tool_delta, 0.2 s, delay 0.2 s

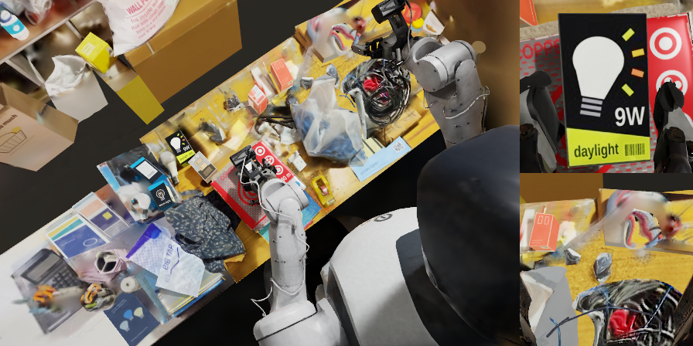R 288 802 545, -42 57 70, 85 -2 52, 120. L -35 1028 229, -36 77 53, 82 0 57, 77. Camera 1129, -1 98 21, 100 1 0

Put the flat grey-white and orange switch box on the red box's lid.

L510498485500500500504
